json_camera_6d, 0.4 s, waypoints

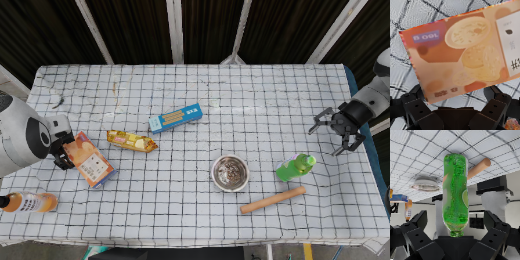R 402 43 734, -69 70 19, 65 71 -27, 85. L -458 93 840, 4 47 88, 47 77 -43, 85. Camera 852, 1 -36 -93
{"right": {"position": [0.402, 0.043, 0.734], "rotation": [0.321, 0.064, 0.945, 0.647, 0.714, -0.268], "gripper": 0.085}, "left": {"position": [-0.458, 0.093, 0.840], "rotation": [0.883, -0.430, 0.191, 0.468, 0.772, -0.429], "gripper": 0.085}}

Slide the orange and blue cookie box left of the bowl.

{"right": {"position": [0.402, 0.043, 0.734], "rotation": [0.321, 0.064, 0.945, 0.647, 0.714, -0.268], "gripper": 0.085}, "left": {"position": [-0.400, 0.130, 0.827], "rotation": [0.826, -0.509, 0.243, 0.563, 0.731, -0.385], "gripper": 0.085}}
